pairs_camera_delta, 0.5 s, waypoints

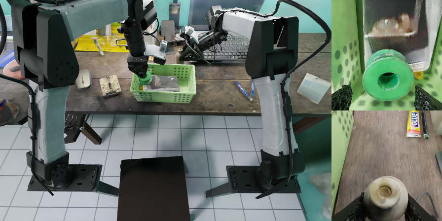R 72 -243 717, -78 30 55, 6 -84 55, 38. L -89 -159 630, 8 52 85, -5 86 -52, 62. Camera 551, 0 -52 -86

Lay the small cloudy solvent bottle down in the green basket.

R: position x=-1 y=-40 z=-67 rotation rx=-6.9 ry=+11.0 rz=+5.9 grip=-38 | L: position x=-32 y=-20 z=-33 rotation rx=+1.8 ry=-11.1 rz=-16.6 grip=-1
